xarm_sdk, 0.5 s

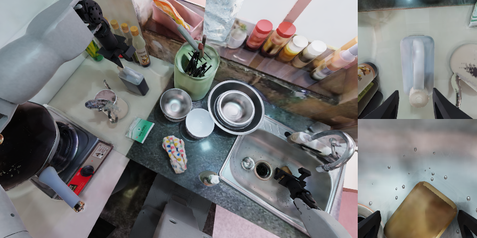R 494 -473 -132, 60 -3 -80, -10 -99 -4, 88. L 608 495 224, -1 -17 -99, -99 11 -1, 39. Camera 321 110 741, 26 12 -96, 39 -92 -1
right.set_servo_cartesian([493.6, -472.6, -132.1, -177.2, -37.1, -7.5])
right.set_gripper_position(834)
left.set_servo_cartesian([607.7, 494.8, 223.9, -179.7, -9.8, -96.2])
left.set_gripper_position(373)

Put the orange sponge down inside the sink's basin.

right.set_servo_cartesian([462.0, -472.8, -40.4, -177.2, -37.1, -7.6])
right.set_gripper_position(849)
left.set_servo_cartesian([607.8, 494.9, 223.9, -179.6, -9.7, -96.2])
left.set_gripper_position(377)
